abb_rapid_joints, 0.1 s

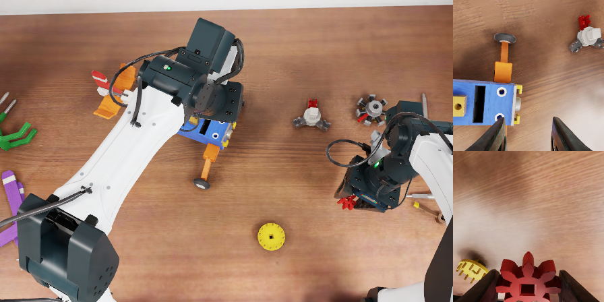R joints -8 93 56 -63 -19 15, 231 -224 78, -11 35 -93, -43 -86 -27, 43. L joints -29 106 97 -55 6 -15, 385 16 198, 31 -31 -90, -29 -93 21, 34. Camera 24 20 904, 36 0 -93, -3 -100 -1
T_ROB_R: MoveAbsJ [-8.1,92.7,56.0,-62.8,-18.9,14.9], vmax, fine, tool0;
T_ROB_R: g_MoveTo 43.1;
T_ROB_L: MoveAbsJ [-28.9,106.0,96.8,-55.5,6.4,-15.1], vmax, fine, tool0;
T_ROB_L: g_MoveTo 34.1;

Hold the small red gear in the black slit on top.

T_ROB_R: MoveAbsJ [-11.1,95.6,61.8,-67.1,-26.1,17.7], vmax, fine, tool0;
T_ROB_R: g_MoveTo 0.0;
T_ROB_L: MoveAbsJ [-34.0,101.4,94.9,-51.1,6.8,-25.1], vmax, fine, tool0;
T_ROB_L: g_MoveTo 33.2;
